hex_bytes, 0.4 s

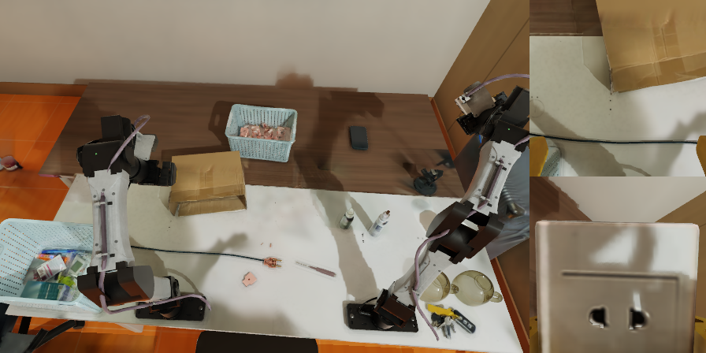R 623 618 667, 25 42 87, 69 -70 15, 68. L -302 688 477, 3 89 45, 100 -1 -5, 94. Camera 993, 1 82 57, 100 -1 0

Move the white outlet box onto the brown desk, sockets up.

8177BC89E8117FE806B60800800800800800800000
